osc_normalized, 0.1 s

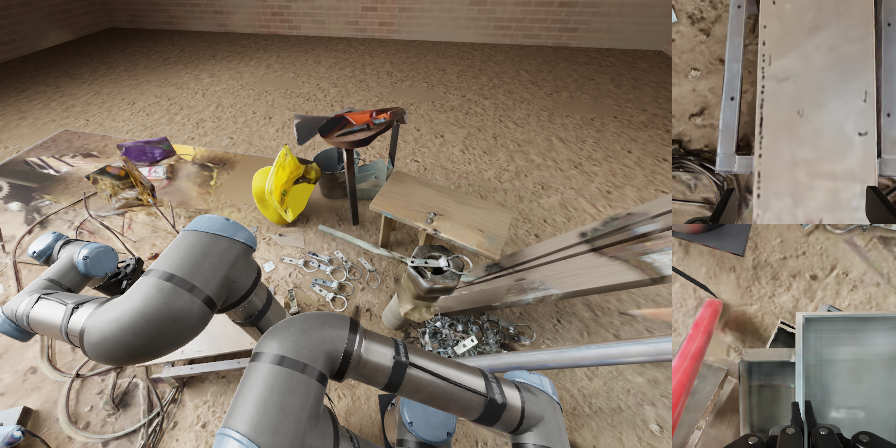R -193 -335 279, 0 0 -100, 28 -96 0, 4. L 342 604 301, 4 -26 -97, -99 -12 0, 88. Camera -114 27 1090, 68 -2 -73, -5 -100 -3

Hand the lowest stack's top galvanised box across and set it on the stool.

[0.009, 0.016, 0.064, 0.000, 0.000, 0.000, 1.00, 0.000, 0.000, 0.000, 0.000, 0.000, 0.000, -1.00]
